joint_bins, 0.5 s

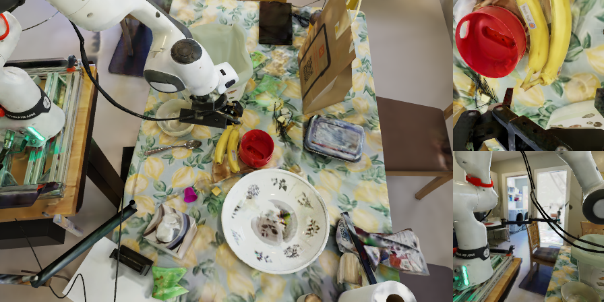R joints -17 21 11 -129 10 165 -87, 600 -57 171, 26 7 -96, -91 35 -22, 88. Camera 558 -634 1072, 4 45 -89, 100 -7 1

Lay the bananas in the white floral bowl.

101 142 146 126 130 141 96 255
